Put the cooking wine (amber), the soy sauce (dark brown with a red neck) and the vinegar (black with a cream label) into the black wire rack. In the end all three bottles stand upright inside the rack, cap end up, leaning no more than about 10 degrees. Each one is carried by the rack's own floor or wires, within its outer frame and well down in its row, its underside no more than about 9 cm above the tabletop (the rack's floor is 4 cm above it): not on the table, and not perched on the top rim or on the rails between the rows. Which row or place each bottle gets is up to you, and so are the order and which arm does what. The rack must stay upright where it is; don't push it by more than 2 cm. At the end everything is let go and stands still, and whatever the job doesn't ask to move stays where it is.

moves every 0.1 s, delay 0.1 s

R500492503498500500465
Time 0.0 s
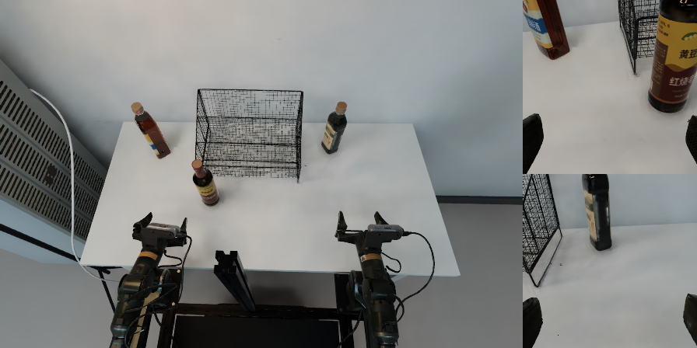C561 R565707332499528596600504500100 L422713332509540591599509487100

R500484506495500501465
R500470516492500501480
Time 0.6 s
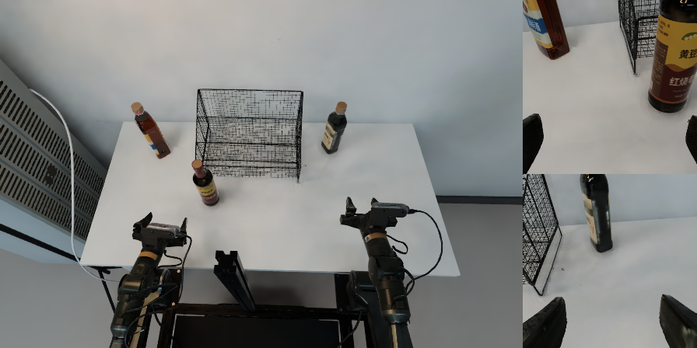C561 R564693343498543590600507498065 L422713332509540591599509487100

R494473545495504499500
R495478543495505498500
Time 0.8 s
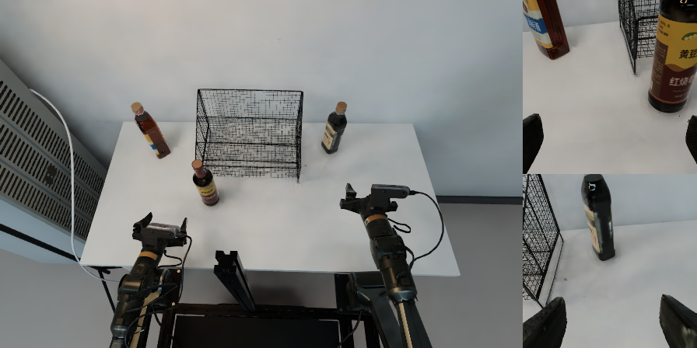C561 R563689350499546589600507497065 L422713332509540591599509487100

R496481543496506498500
R496484543497505498500
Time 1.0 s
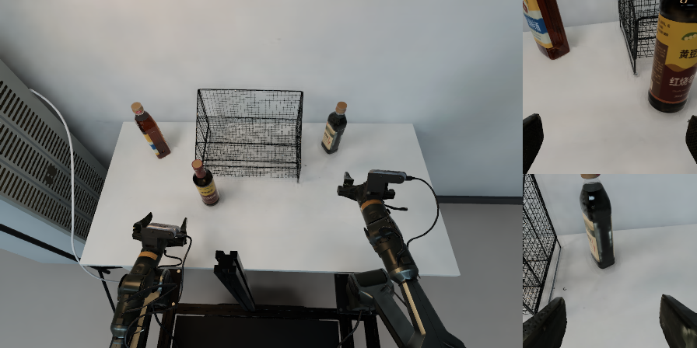C561 R563685357503549587600507493065 L422713332509540591599509487100

R495487543497505498500
R494489544499505497500
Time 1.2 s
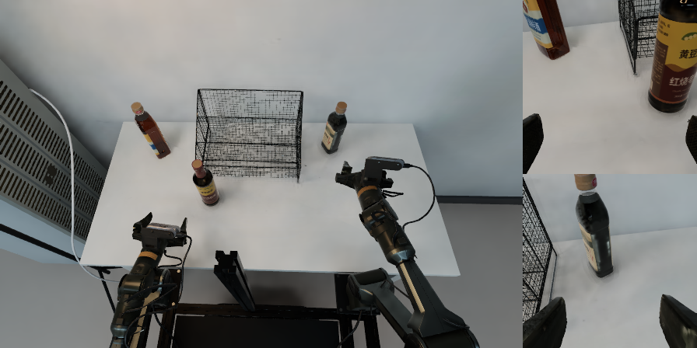C561 R562684364505551586599506490065 L422713332509540591599509487100

R493490545499505497500
R493492545500505497500
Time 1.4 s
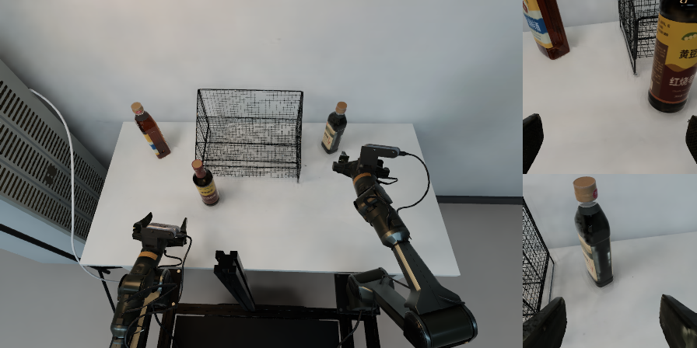C561 R561683372508552585599505487065 L422713332509540591599509487100

R492493545501505497500
R492493544502506497500
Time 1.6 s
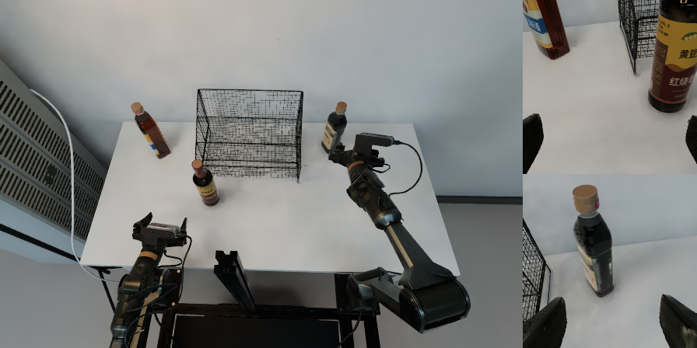C561 R560682379511552584599503485065 L422713332509540591599509487100

R492494543502506497500
R495496530502504497500
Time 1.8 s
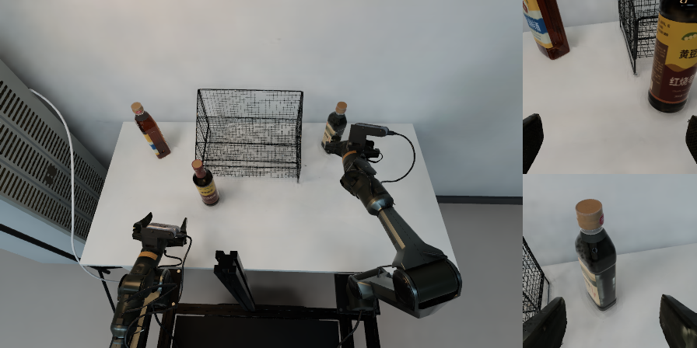C561 R558682386515552584598503481065 L422713332509540591599509487100

R496497526503504497500
R495497525503504498500
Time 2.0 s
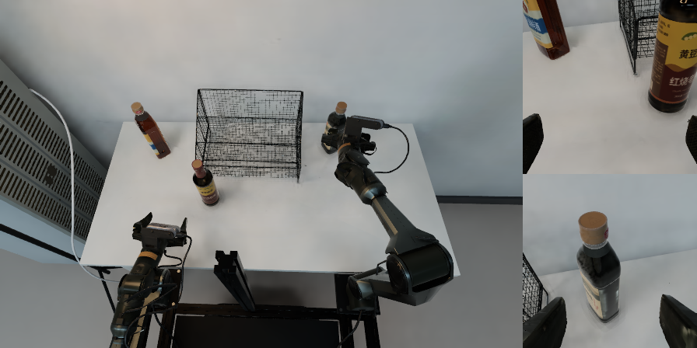C561 R557682390516551585598502480065 L422713332509540591599509487100

R495497526503504498500
R496497522503503498500
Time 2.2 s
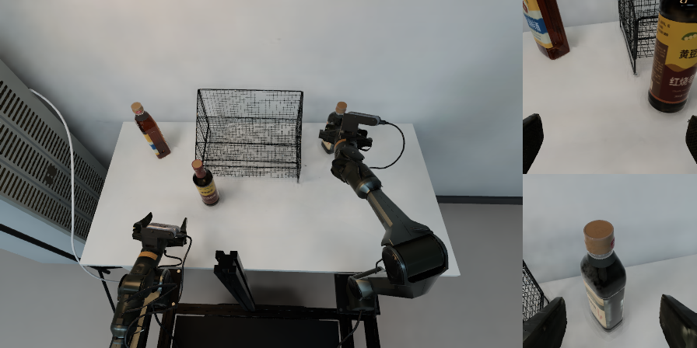C561 R556682395518550585598502478065 L422713332509540591599509487100

R497497518502503497500
R498497514502502498500
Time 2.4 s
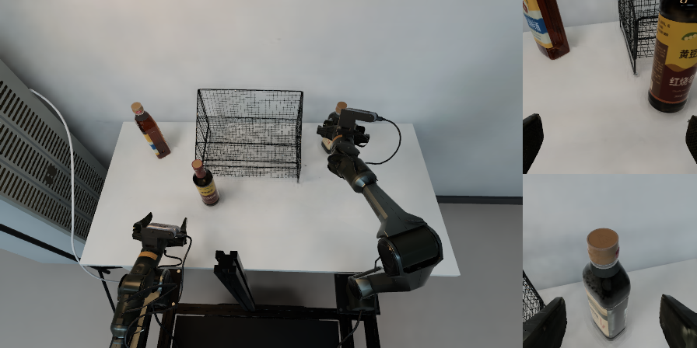C561 R555682398520549585597502477065 L422713332509540591599509487100

R498497512502502498500
R498497511502502498500
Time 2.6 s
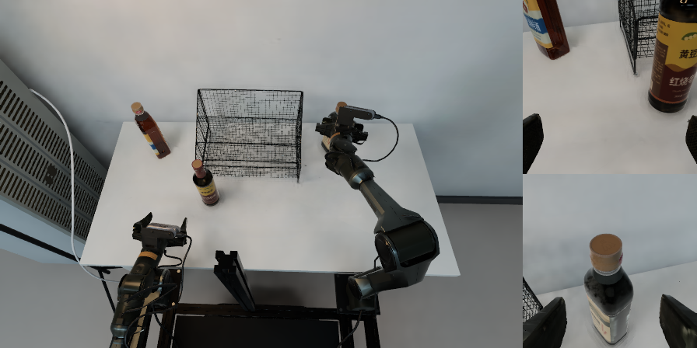C561 R555682399520548585597501476065 L422713332509540591599509487100

R498497511502502498500
R498497511502502498500
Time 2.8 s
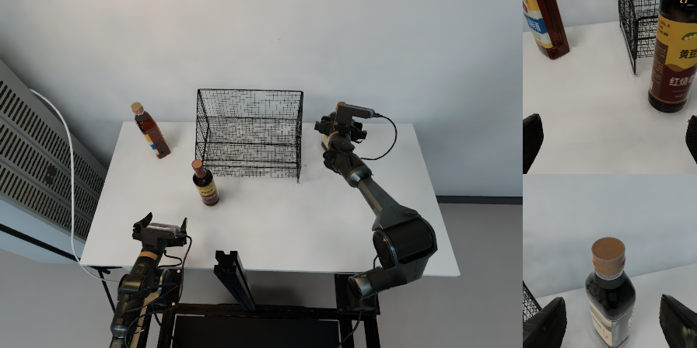C561 R555682401521548585597501475065 L422713332509540591599509487100

R498497511502501498500
R499497508
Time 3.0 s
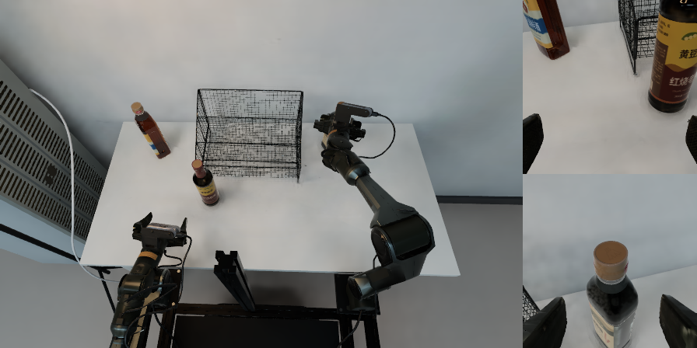C561 R554682402522547585597501474065 L422713332509540591599509487100

R499497505
R500497503
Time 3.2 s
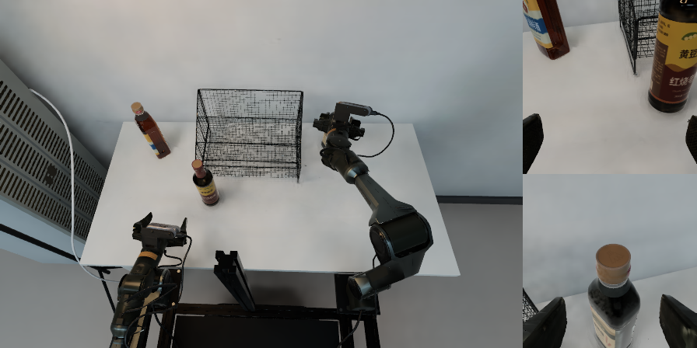C561 R554682403522547586597501474065 L422713332509540591599509487100

R500497503
R500497503
R500497503
R500497503
R500497503
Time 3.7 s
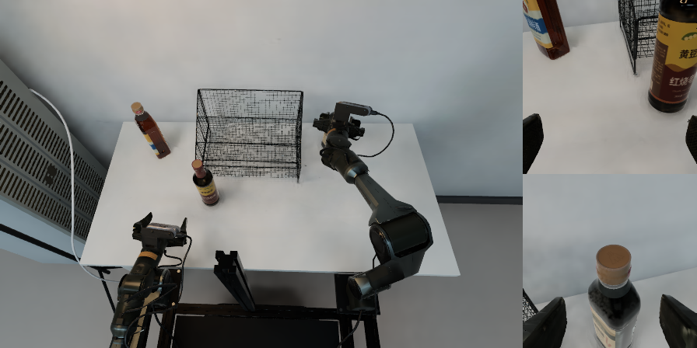C561 R554682403522546586597501474065 L422713332509540591599509487100

R500498502
hold
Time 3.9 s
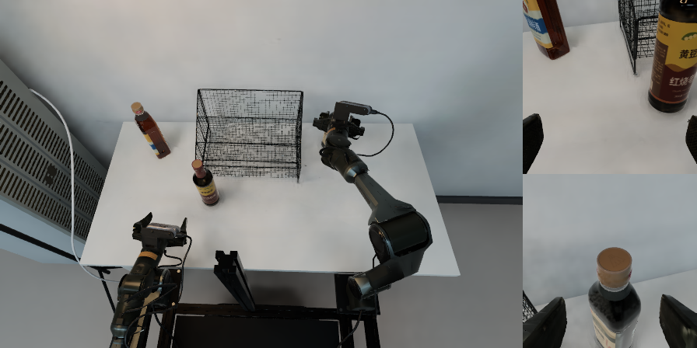C561 R554682404523546586597500474065 L422713332509540591599509487100

hold
hold
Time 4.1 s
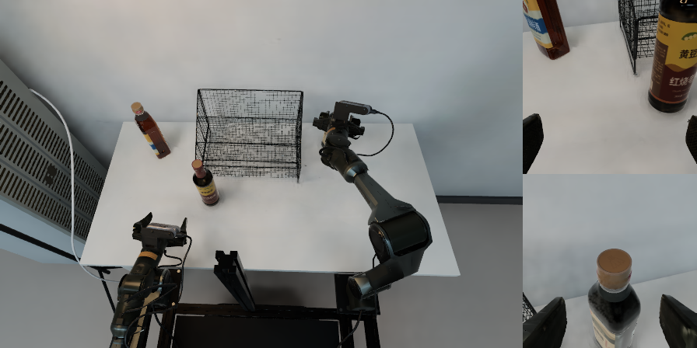C561 R554682404523546586597500474065 L422713332509540591599509487100

R503504510
R506507520
R507511528
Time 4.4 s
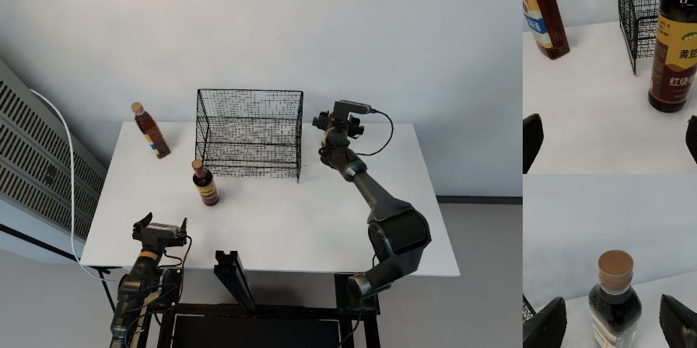C561 R555683406524546586596499473065 L422713332509540591599509487100

R509513532
R507511529500499501487
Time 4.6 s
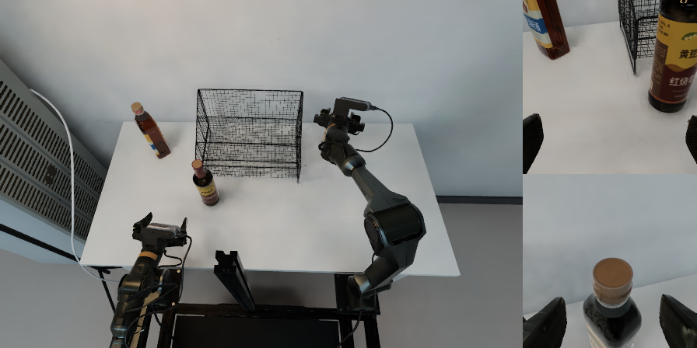C561 R557685411525546585596499473065 L422713332509540591599509487100

R506509525500499501487
R504505516501499501460
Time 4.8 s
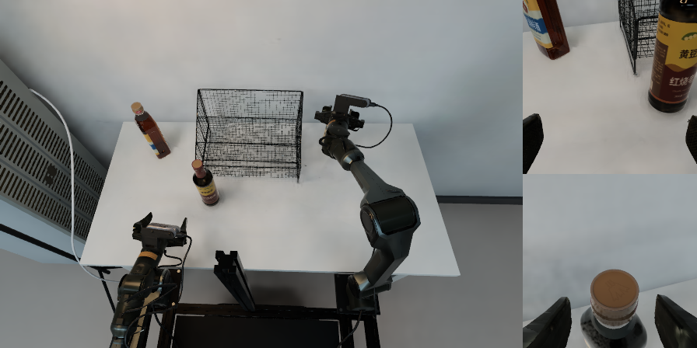C561 R558687415525546585596499473053 L422713332509540591599509487100

R503503510501499500465
R501501505501499500480
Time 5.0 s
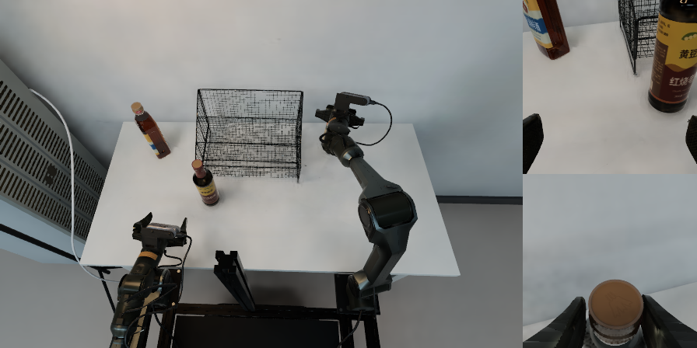C561 R558688417525546585596499473034 L422713332509540591599509487100

R501500503500499501485
R501495503501499501485
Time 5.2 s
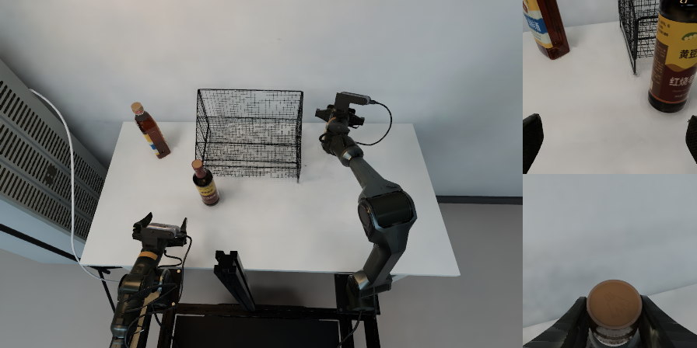C561 R558688417525546585596499473034 L422713332509540591599509487100

R500489503502499501485
R500482502504499501490
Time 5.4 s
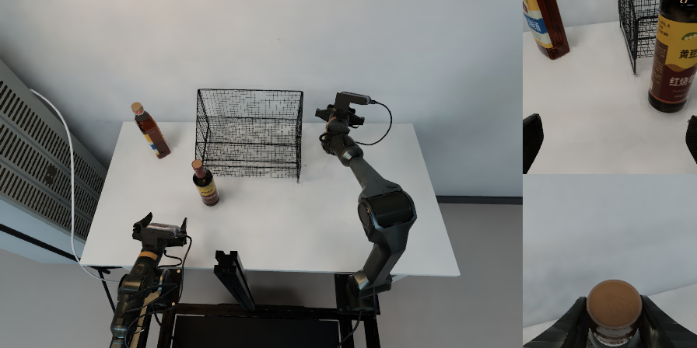C561 R558688418525546585596499473034 L422713332509540591599509487100

R500475502505498501490
R498465498505497501490
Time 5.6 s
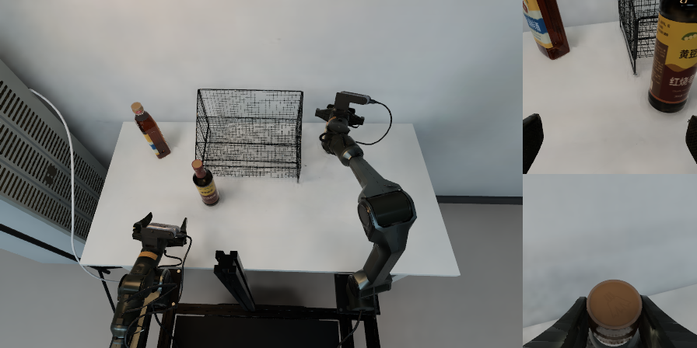C561 R558688418525546585596499473034 L422713332509540591599509487100

R496455495505497501490
R492439486506494501490
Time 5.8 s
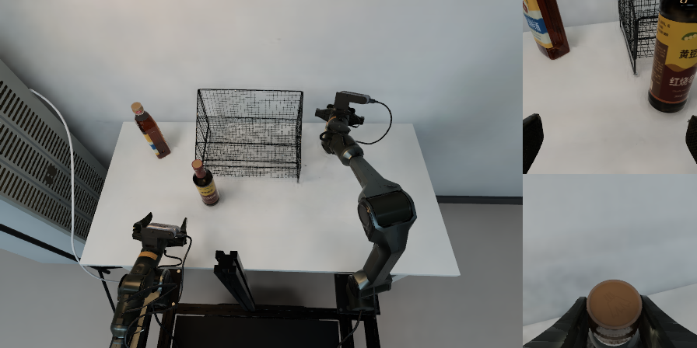C561 R558687417524548585597498474034 L422713332509540591599509487100

R488425478508492501490
R490432482509493501490
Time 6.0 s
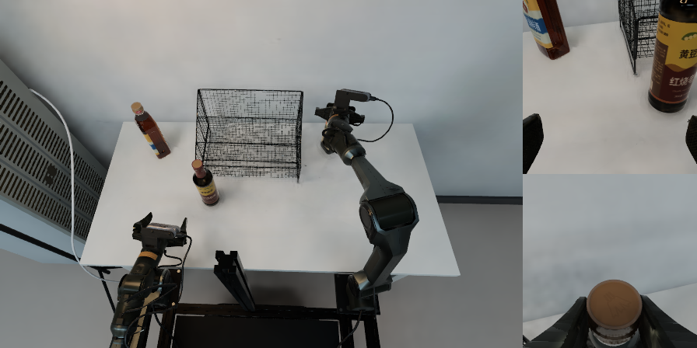C561 R557681414521548585597499477034 L422713332509540591599509487100

R485431476509492501490
R480430469508489501490
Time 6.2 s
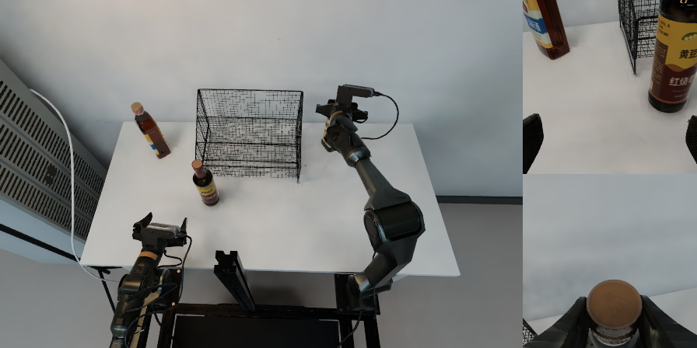C561 R555675412519547586598499479034 L422713332509540591599509487100

R474426460508486501490
R480436470509489502490
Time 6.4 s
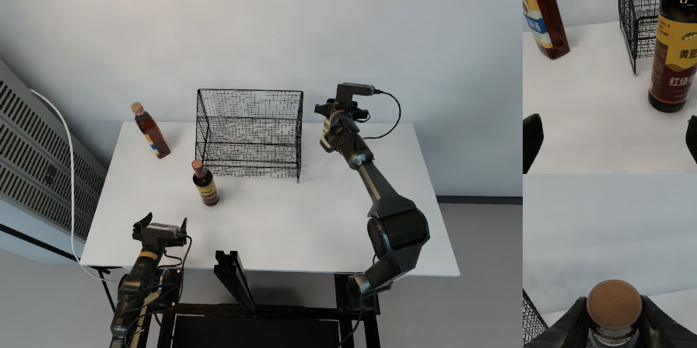C561 R552668406514548586599498484034 L422713332509540591599509487100

R479435469509488502490
R475434466509485502490
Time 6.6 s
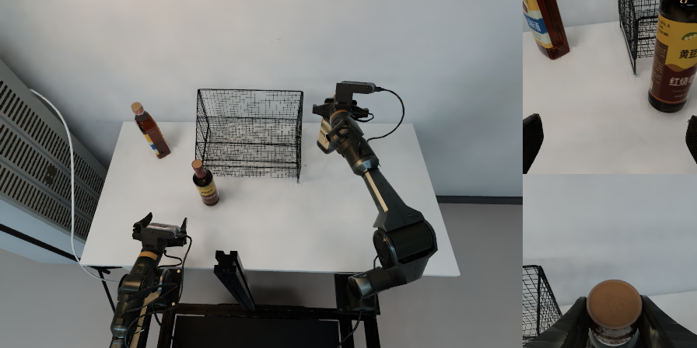C561 R549662402510548587599499489034 L422713332509540591599509487100

R470428459509482501490
R477437470510486502490
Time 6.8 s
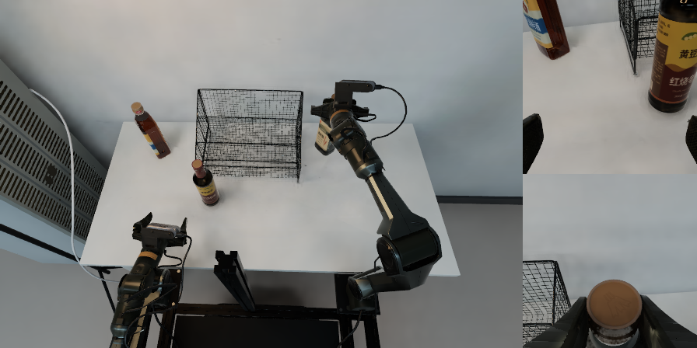C561 R544657396504550587600498497034 L422713332509540591599509487100

R470437473511485503490
R461437474511482502490
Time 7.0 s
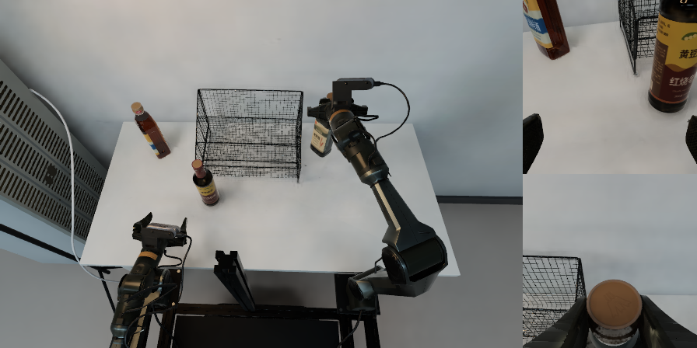C561 R540651392498549587600499503034 L422713332509540591599509487100

R456440476511481502490
R455442479511481504490
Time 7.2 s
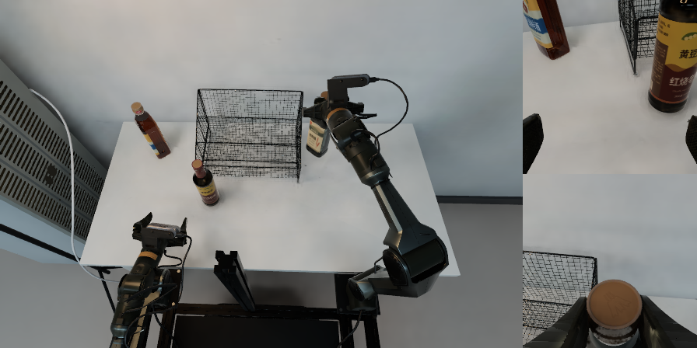C561 R533647389490550586599498513034 L422713332509540591599509487100

R457446483511482505490
R457453489511482504490
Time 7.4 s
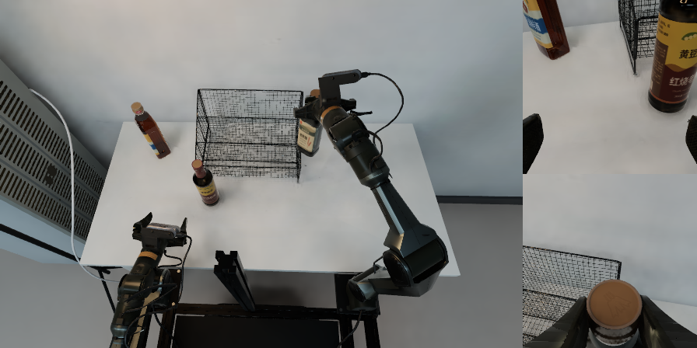C561 R526642386481548586598499522034 L422713332509540591599509487100

R455460494510482504490
R454463497510483504490
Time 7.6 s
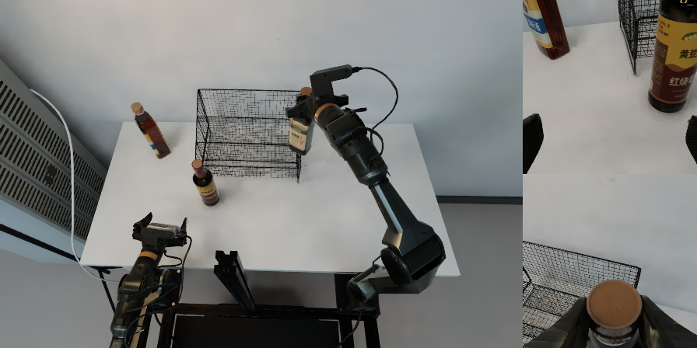C561 R519640386474548584595499530034 L422713332509540591599509487100

R454466502510483505490
R455467506511483505490
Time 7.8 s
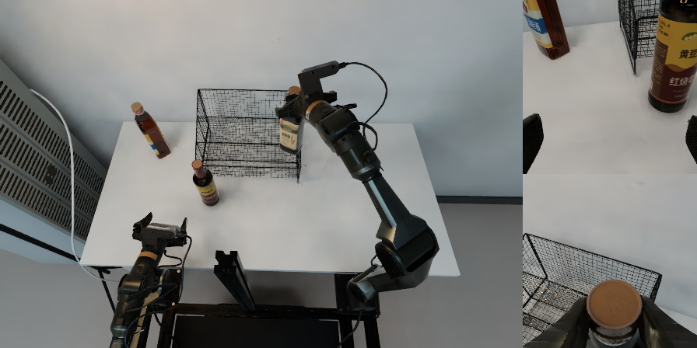C561 R511640386467549581592498539034 L422713332509540591599509487100

R457468508511483506490
R458469512511484506490
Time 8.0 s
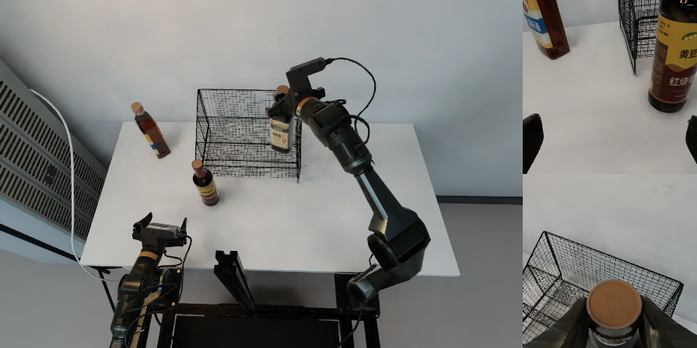C561 R504641388461551577589498546034 L422713332509540591599509487100

R459468515512484507490
R461467517512485508490
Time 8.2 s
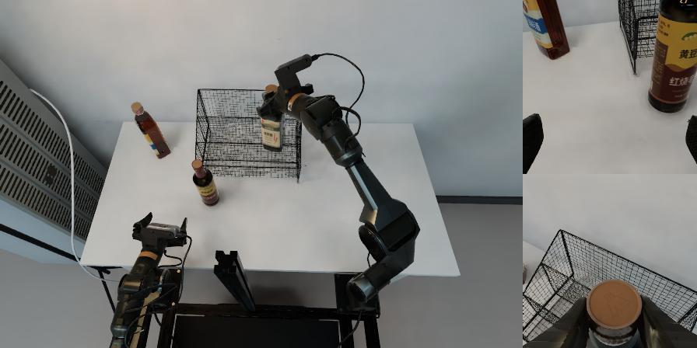C561 R497643391454551573584498554034 L422713332509540591599509487100

R468469521512487508490
R475469525512489508490
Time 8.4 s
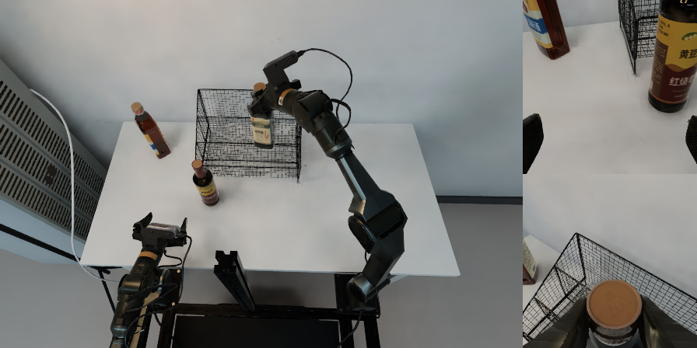C561 R490645395448550569579498561034 L422713332509540591599509487100

R488469529511494508490
R498469530511497508490
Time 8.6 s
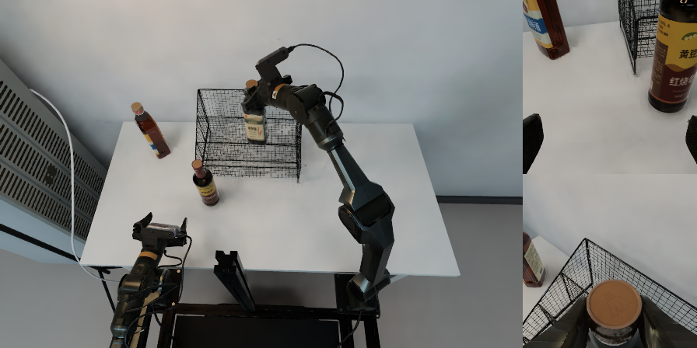C561 R486647401444550566576498565034 L422713332509540591599509487100

R504472523511500508490
R505474516511500508490
